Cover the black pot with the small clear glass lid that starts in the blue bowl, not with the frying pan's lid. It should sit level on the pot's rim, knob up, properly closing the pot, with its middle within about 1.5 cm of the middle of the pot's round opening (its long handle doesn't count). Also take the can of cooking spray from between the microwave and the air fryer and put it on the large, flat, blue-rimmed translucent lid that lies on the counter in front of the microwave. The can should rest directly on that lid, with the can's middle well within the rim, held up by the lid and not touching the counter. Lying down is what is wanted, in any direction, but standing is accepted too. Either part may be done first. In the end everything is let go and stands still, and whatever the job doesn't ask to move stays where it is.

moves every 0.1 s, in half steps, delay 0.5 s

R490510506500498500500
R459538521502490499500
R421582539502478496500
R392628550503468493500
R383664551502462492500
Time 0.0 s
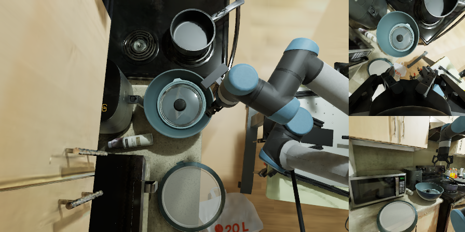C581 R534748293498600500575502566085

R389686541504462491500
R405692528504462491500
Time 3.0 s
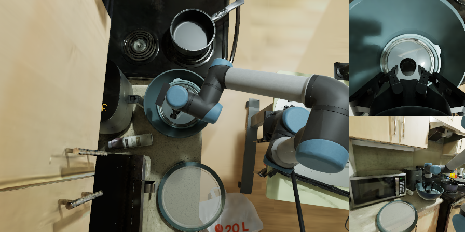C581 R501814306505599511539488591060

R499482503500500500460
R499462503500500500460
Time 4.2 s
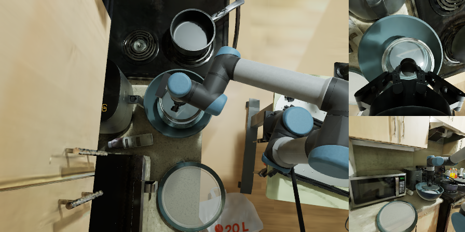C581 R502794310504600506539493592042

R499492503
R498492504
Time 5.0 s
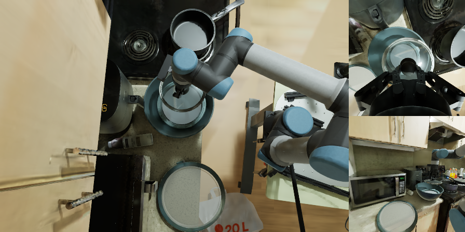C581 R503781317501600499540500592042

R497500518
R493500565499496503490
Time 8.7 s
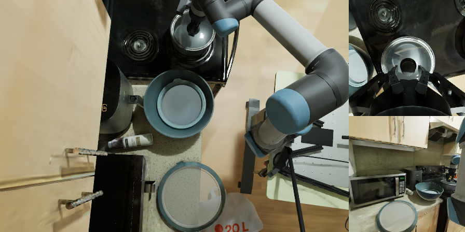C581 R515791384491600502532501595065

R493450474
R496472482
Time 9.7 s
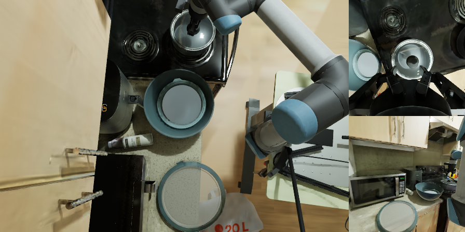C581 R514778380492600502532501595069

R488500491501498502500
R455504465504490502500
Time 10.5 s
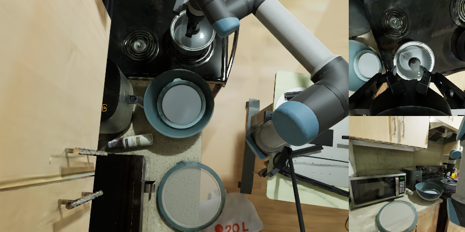C581 R510777376490599503529500596069

R394524229504456521500
R425522241501460521500
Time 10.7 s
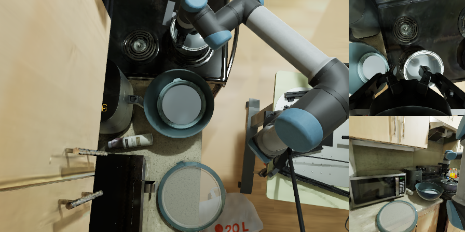C581 R497778364486599505520497598069

R454518270501464516500
R475516318497474511500
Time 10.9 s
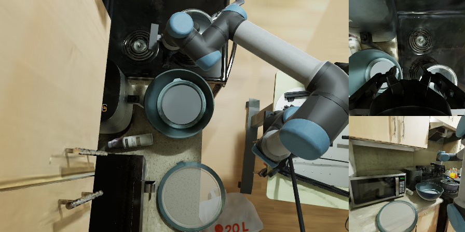C581 R482780345479598507507495600069

R490514384497482507500
R497512450498492501500
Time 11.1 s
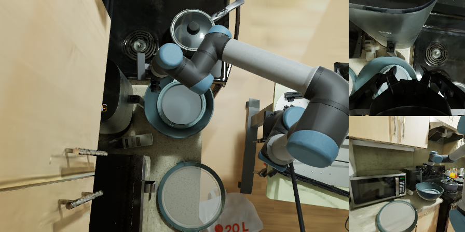C581 R470781320472596505493492599069

R502512487
R502510499
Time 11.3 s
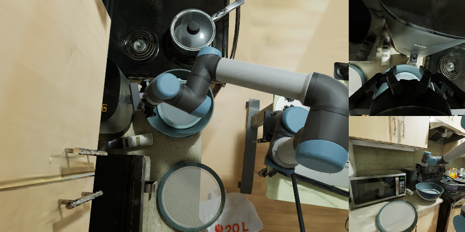C581 R463782297465594502481491598069

R499510498
R499508498
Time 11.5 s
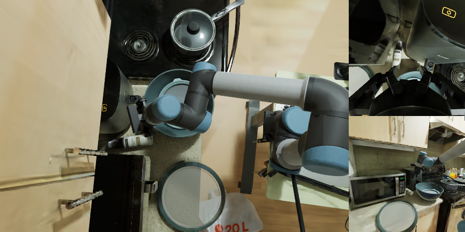C581 R461783281461592499474490596069

R499508498
R500504500
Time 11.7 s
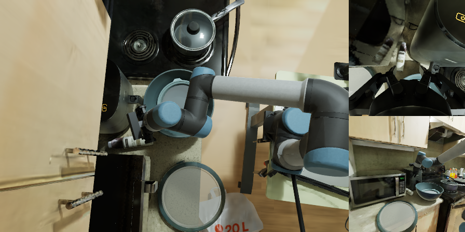C581 R461783278461592498471490595069

hold
hold
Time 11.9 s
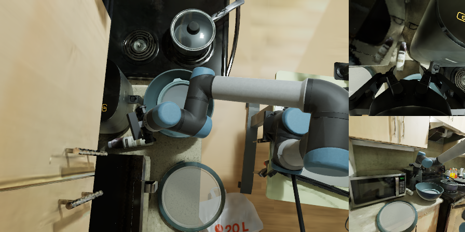C581 R461783278461592498471490595069

hold
R491540494497506495500
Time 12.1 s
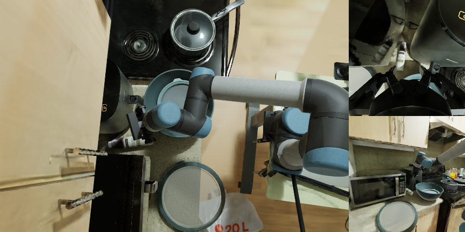C581 R461784278461592498471490595069

R476626480493518481500
R470704462492528468500
R478692464493524469500
R492604479497512483500
R497526495
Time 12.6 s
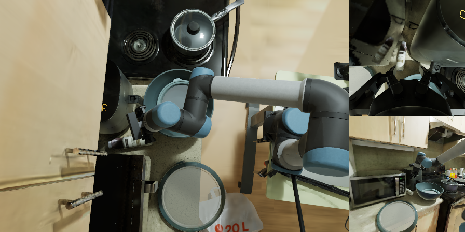C581 R461785277462592497472491595069

R497496499
R498496501
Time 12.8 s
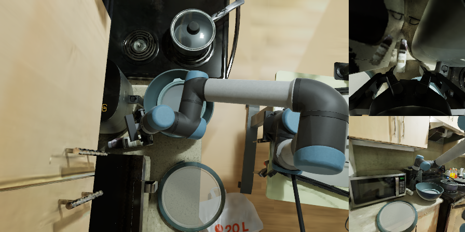C581 R459797275468595497477495597069

R498496501
R498496501
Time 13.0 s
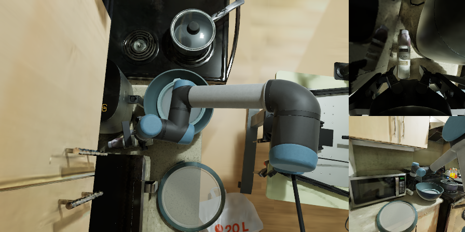C581 R457815272477597497484499599069

R498496501
hold
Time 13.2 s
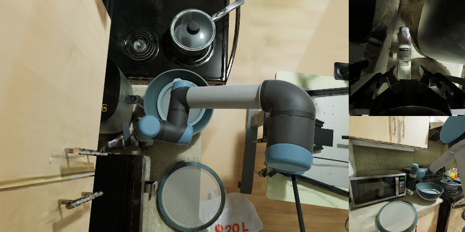C581 R457816272478597497484499599069

hold
R498510497498502501500
R498520492494502501500
R498520492
R500522493494500499500
R500528493494500499500
R500526493
R501528494496502498500
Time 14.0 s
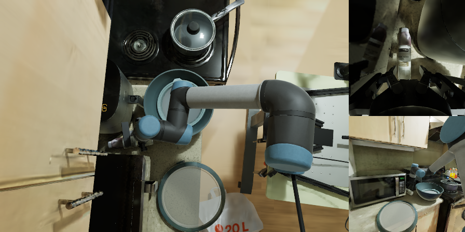C581 R457817271477597497485500599069

R502532496496502498500
R502528496
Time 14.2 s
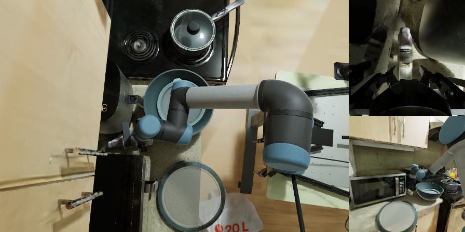C581 R456818271477597495485502599069

R500526496
R501528497
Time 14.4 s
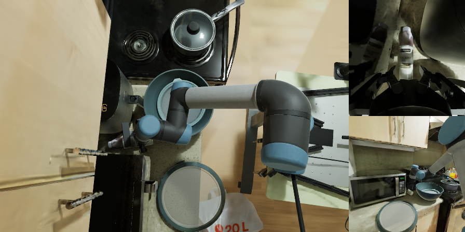C581 R456820270477597493485503599069

R500532496
R501528494
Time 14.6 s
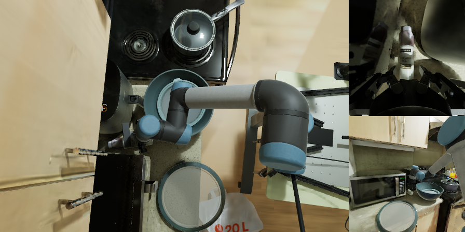C581 R456822269477597493486504599069

R502520496499500498490
R503512498499500498490
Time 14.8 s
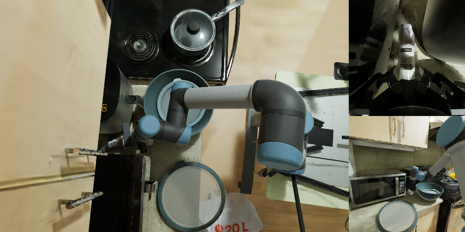C581 R456824269477597492486505599069

R504508500499500498460
R504506500499500498460
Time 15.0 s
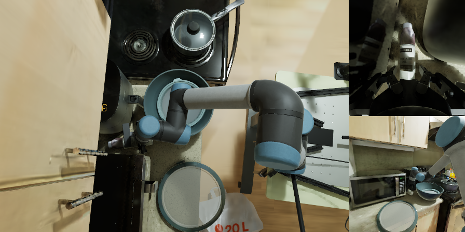C581 R456826269477597492486505599069

R504506500499500498460
R504500500499500498460
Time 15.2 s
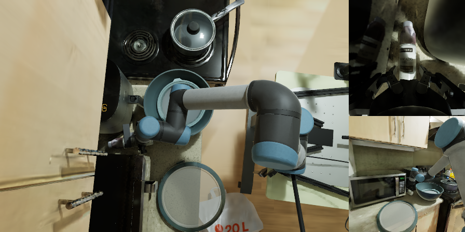C581 R455828268477597492486505599069

R496482505500496507460
R487458510502492515460
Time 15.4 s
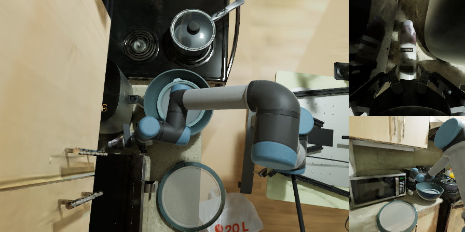C581 R456828268478597491486506599059

R480428513500490523490
R480412510500490526490
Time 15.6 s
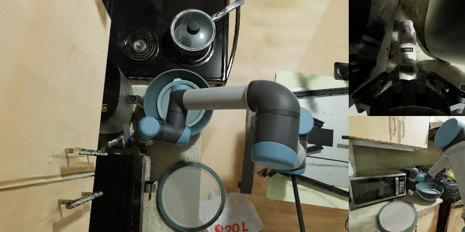C581 R456828268478597491486506599048

R489392505492490529460
R497382502487492529469
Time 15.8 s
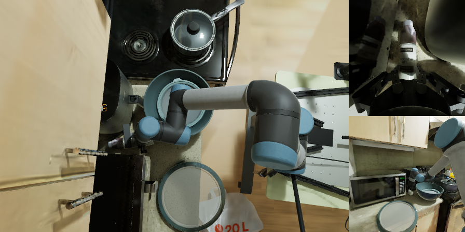C581 R456828268478597491486506599048

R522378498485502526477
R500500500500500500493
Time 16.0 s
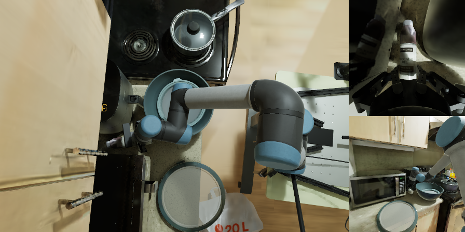C581 R454823269473596491483504598045

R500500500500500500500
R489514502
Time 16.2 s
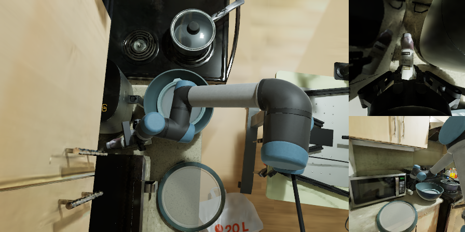C581 R452815270465593489479503598027

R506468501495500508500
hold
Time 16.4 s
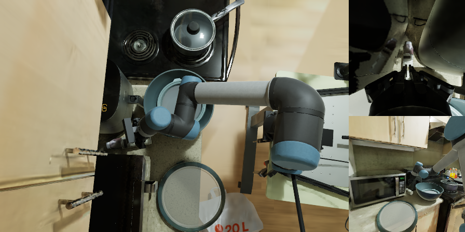C581 R452804270457589484477506597004

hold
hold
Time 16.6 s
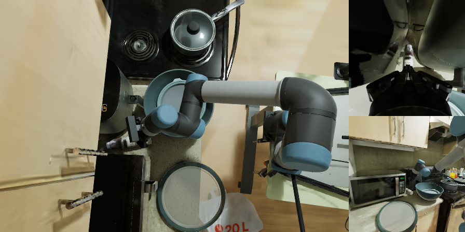C581 R453802270456588484477506597001

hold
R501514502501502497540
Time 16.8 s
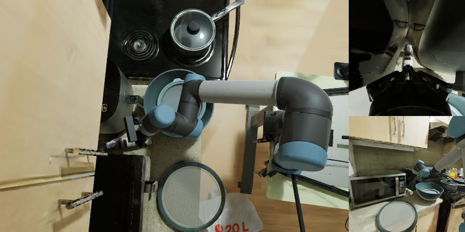C581 R453801270455588484477506597001

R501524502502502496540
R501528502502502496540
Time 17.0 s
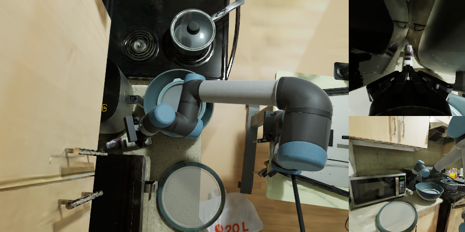C581 R453801270455588483477506597001

R498528501502502496540
R498528501502502496540
R500528500502502496529
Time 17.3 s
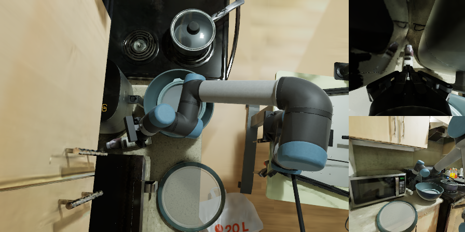C581 R453801270455588483477506597002

R500522500502502496516
R500520500
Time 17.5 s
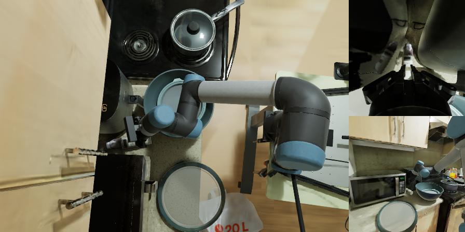C581 R453803270456588484478506597022

R499520498
R499518498501500497500
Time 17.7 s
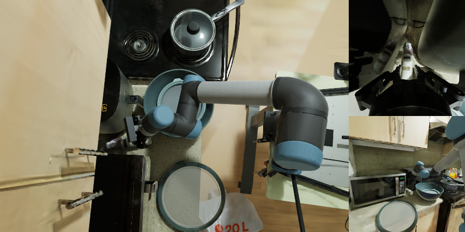C581 R452805270457589485478506597046

R499518498
R500516500
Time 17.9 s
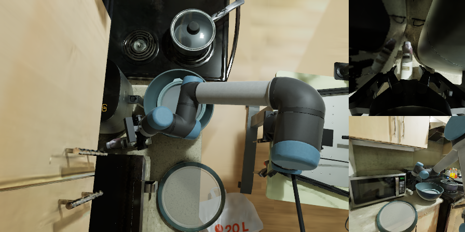C581 R452807271457589486479505598067

R500514500502502499500
R500512500
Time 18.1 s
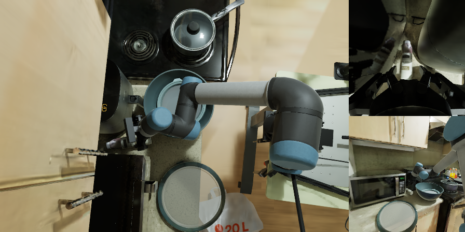C581 R452809271458590487479505598069

R500512500
R502512499501500497500
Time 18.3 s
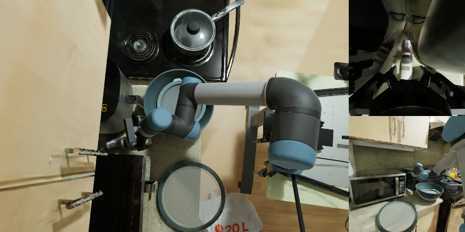C581 R452810271459590487479505598069

R502512499
R501512497
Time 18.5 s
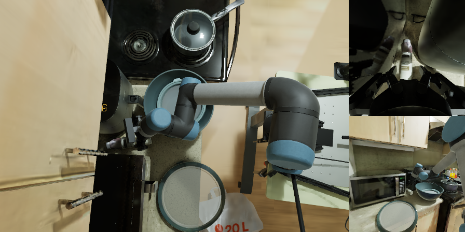C581 R452811271459590487480505598069

R499510498
R499510498
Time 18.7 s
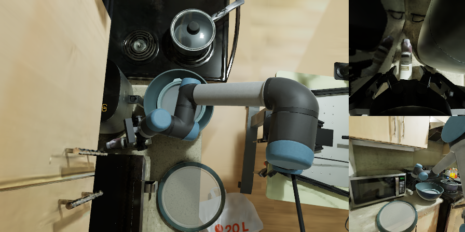C581 R452812271459590488480504598069

R500508500501500497500
R500510500
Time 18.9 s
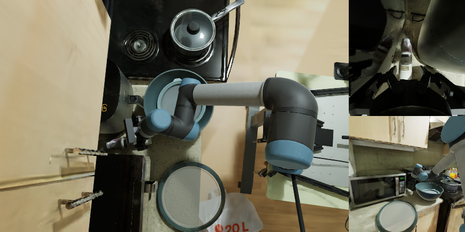C581 R452813271459591488480504598069

R500508500
R499508498
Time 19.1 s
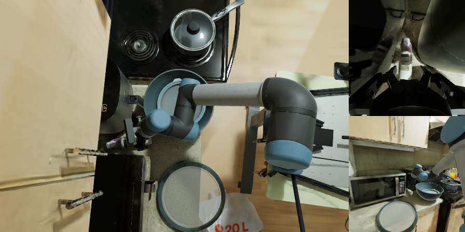C581 R452814271460591488480504598069

R502508499
R502510499502502499500
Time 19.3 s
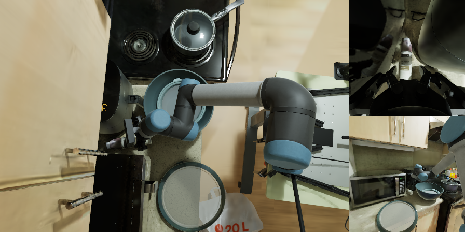C581 R452814271460591488480504598069

R502510499
R499510498
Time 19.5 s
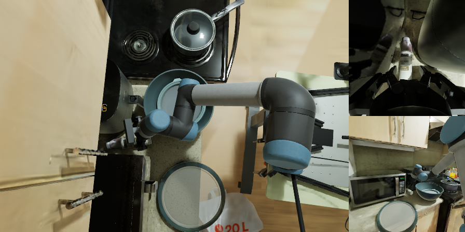C581 R452815271460591488481504598069

R499506498
R499506498
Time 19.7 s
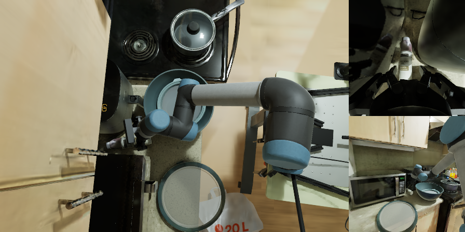C581 R452815271461591488480504598069

hold
hold
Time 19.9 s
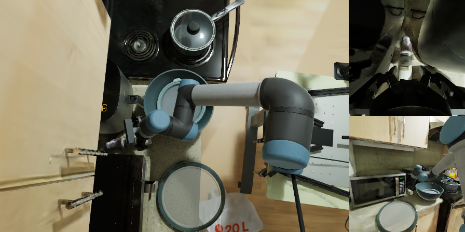C581 R452816271461591489481504598069

hold
hold
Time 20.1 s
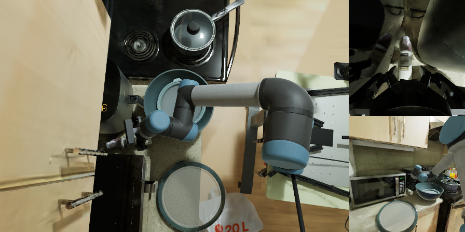C581 R452816271461591489481503598069

hold
hold
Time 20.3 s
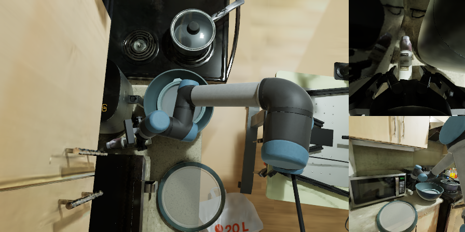C581 R452817271461591489481503598069

hold
R498510497499500498500
R498518492
R498520492498500497500
R499518494
R497520495496500498500
R497520495
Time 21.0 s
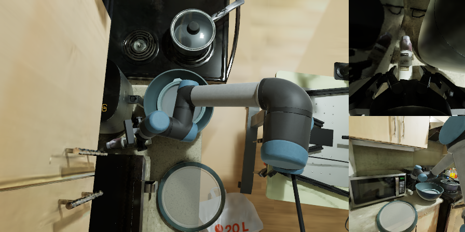C581 R452817271461591489481503598069

R497514495
R498512497
